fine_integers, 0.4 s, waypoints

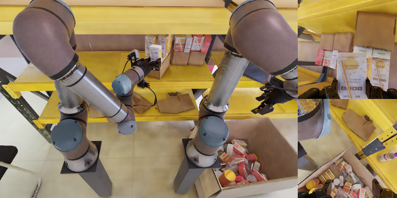R 130 -550 109, 33 13 -94, 78 -60 19, 75. L 397 -75 197, 85 -52 -12, 51 85 -14, 50. Camera -334 -3 660, 68 -4 -73, -4 -100 2
13017,-54956,10910,27167,13914,5547,7540,39682,-7473,19746,3527,16800,-5163,5042

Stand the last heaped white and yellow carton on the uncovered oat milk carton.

13072,-54859,11026,27123,14071,5545,7594,45423,-9046,20569,3956,16106,-3725,2960
